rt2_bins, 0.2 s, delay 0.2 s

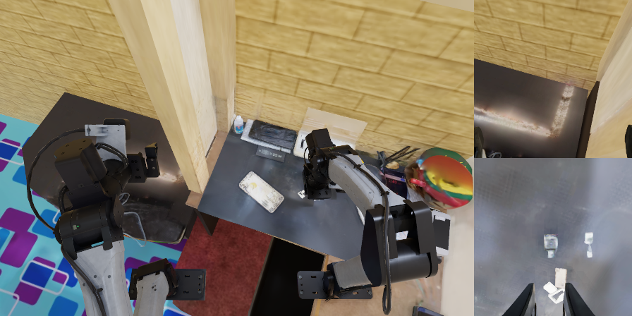R 269 -186 32, 4 0 -100, -100 -3 -4, 21. L 274 271 299, 83 -1 -55, 0 -100 1, 98. Camera -12 33 868, 42 1 -91, 0 -100 -1

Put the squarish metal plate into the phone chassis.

0 127 127 125 128 130 126 203 128 128 128 128 128 128 0
